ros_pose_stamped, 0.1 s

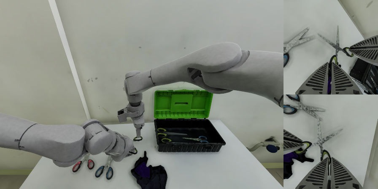R 515 47 67, 3 -5 -100, 98 20 2, 5. L 414 83 63, 41 -25 -88, 59 -66 46, 7. Base. Camera 46 26 626, 86 0 -50, -1 -100 -1
right_pose: {position: {x: 0.5154, y: 0.0468, z: 0.0670}, orientation: {x: 0.634, y: 0.773, z: -0.009, w: 0.026}}
right_gripper: {position: 0.0053}
left_pose: {position: {x: 0.4135, y: 0.0825, z: 0.0625}, orientation: {x: 0.898, y: 0.362, z: 0.149, w: 0.198}}
left_gripper: {position: 0.0070}
base: {forward: 0.0000, left: 0.0000, turn_left: 0.000}

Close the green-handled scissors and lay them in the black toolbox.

right_pose: {position: {x: 0.5109, y: 0.0427, z: 0.0772}, orientation: {x: 0.668, y: 0.744, z: -0.009, w: 0.025}}
right_gripper: {position: 0.0000}
left_pose: {position: {x: 0.4138, y: 0.0809, z: 0.0712}, orientation: {x: 0.899, y: 0.361, z: 0.148, w: 0.201}}
left_gripper: {position: 0.0031}
base: {forward: -0.0002, left: -0.0001, turn_left: 0.000}
